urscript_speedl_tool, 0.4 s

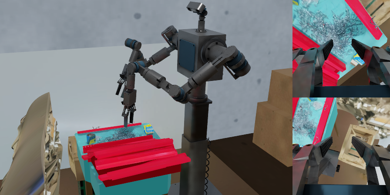R -181 735 2061, -35 90 -24, -57 0 82, 58. L -108 818 1776, -7 100 5, 47 -1 88, 56. Camera 908, 0 34 94, 100 0 0

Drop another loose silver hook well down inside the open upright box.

speedl(in_tool([0.000, 0.000, 0.000, 0.00, 0.00, 0.00]), a=5) # right
rq_move(92) # right
speedl(in_tool([-0.007, -0.004, 0.033, 0.02, 0.00, 0.03]), a=5) # left
rq_move(125) # left
